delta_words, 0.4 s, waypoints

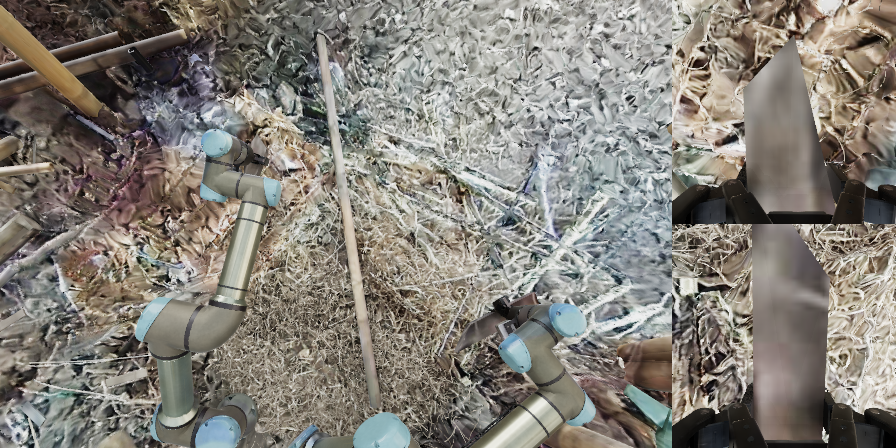R 514 1106 -52, -5 100 -3, -41 1 91, 55. L -292 1131 499, 10 96 27, -96 2 29, 68. Camera 1327, 0 97 22, 100 0 0

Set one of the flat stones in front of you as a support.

R left 36 down 68 away 65 tipnear 1 cw 1 tipright 1 close 41 L right 96 down 57 near 9 tipaway 3 cw 8 tipleft 2 close 40
